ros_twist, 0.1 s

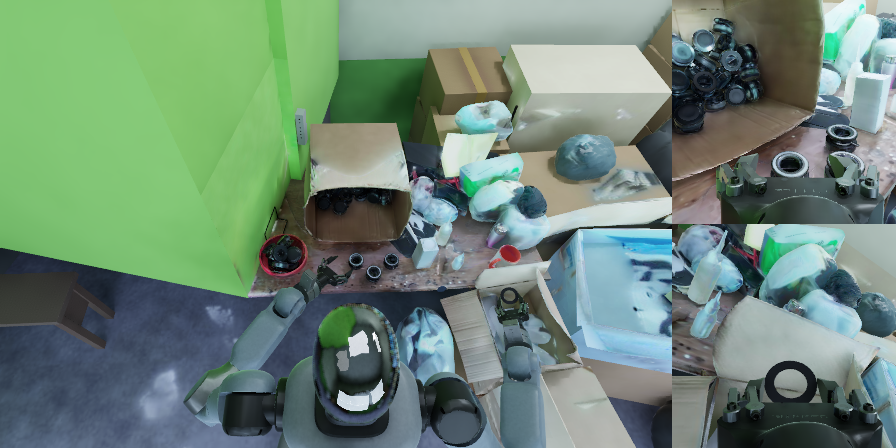R 407 -571 138, 87 -26 -41, -2 -87 50, 57. L 549 0 109, 70 -61 -37, -66 -75 0, 79. Camera -135 27 1369, 56 1 -83, 1 -100 0

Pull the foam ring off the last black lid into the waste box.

right_twist: {linear: {x: -0.028, y: -0.118, z: -0.027}, angular: {x: 0.07, y: 0.07, z: -0.44}}
right_gripper: {position: 0.053}
left_twist: {linear: {x: 0.000, y: 0.000, z: 0.000}, angular: {x: 0.00, y: 0.00, z: 0.00}}
left_gripper: {position: 0.080}
